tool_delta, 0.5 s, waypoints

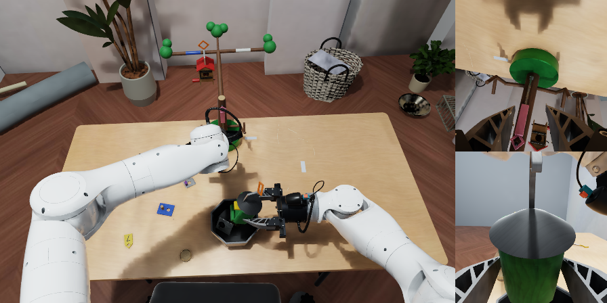R 43 819 382, -100 6 -1, -1 0 100, 56. L -36 805 622, 5 72 69, -98 18 -11, 30. Camera 974, -1 82 57, 100 1 0

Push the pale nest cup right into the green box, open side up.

R537476538494537501460 L553535473516525468508
